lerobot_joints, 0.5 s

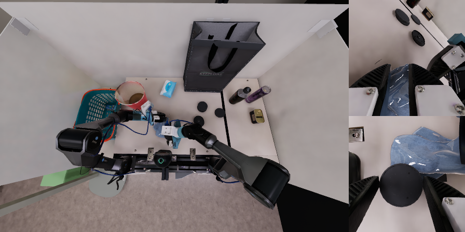R joints 45 89 -47 33 37 -61, 172 6 52, 0 47 -88, 99 -9 -5, 73. L joints -5 108 -43 -86 63 106, 287 45 58, 8 -90 -42, -73 -34 59, 27. Camera 110 -25 690, 28 0 -96, 1 -100 0
{"right_j1.pos": 45.2, "right_j2.pos": 88.6, "right_j3.pos": -47.0, "right_j4.pos": 32.7, "right_j5.pos": 36.7, "right_j6.pos": -61.3, "right_grip.pos": 78, "left_j1.pos": -5.1, "left_j2.pos": 107.5, "left_j3.pos": -42.6, "left_j4.pos": -85.5, "left_j5.pos": 63.1, "left_j6.pos": 106.0, "left_grip.pos": 28}

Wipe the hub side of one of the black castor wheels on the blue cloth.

{"right_j1.pos": 37.7, "right_j2.pos": 92.9, "right_j3.pos": -54.2, "right_j4.pos": 31.9, "right_j5.pos": 42.3, "right_j6.pos": -66.1, "right_grip.pos": 58, "left_j1.pos": -5.8, "left_j2.pos": 107.2, "left_j3.pos": -42.4, "left_j4.pos": -85.2, "left_j5.pos": 60.7, "left_j6.pos": 105.2, "left_grip.pos": 27}
